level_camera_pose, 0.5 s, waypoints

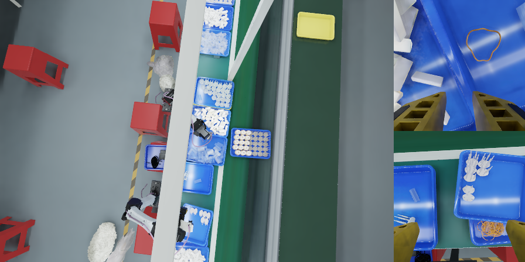R -77 1148 -437, 48 87 -6, -13 0 -99, 94. L 36 1389 145, 17 98 -10, -50 1 -87, 28. Camera 1453, 0 99 11, 100 0 0
R481787141548587494487500401094 L509847286517598490450501413028

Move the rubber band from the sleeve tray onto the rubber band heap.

L513849270509599487416500445028
